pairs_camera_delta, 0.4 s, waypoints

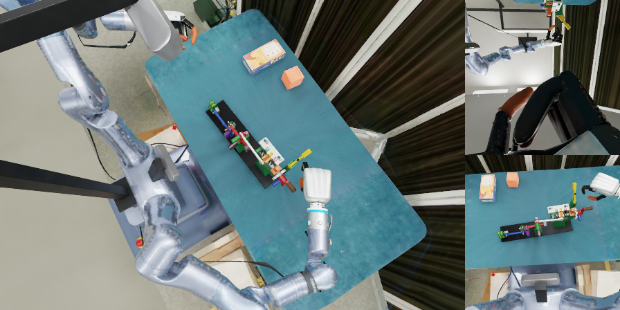R 244 68 804, -46 -20 87, 5 -98 -19, 24, tips -36 94 113, -58 115 139, -43 77 79, -57 76 66, -73 78 56. L -145 -359 755, 59 79 -16, 81 -57 13, 26, tips 13 94 119, 35 123 141, 30 83 80, 44 81 69, 59 84 56. Camera 1051, 0 -24 -97

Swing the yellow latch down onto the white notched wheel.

R: position x=+3 y=-28 z=-11 rotation rx=-3.6 ry=+18.9 rz=-16.0 grip=+6 thumb thumb_x=+0 thumb_y=+0 thumb_z=-1 index index_x=+0 index_y=-1 index_z=+0 | L: position x=+0 y=+0 z=+0 rotation rx=+0.0 ry=+0.0 rz=+0.1 grip=+2 thumb thumb_x=+0 thumb_y=+1 thumb_z=-1 index index_x=+0 index_y=+0 index_z=+0
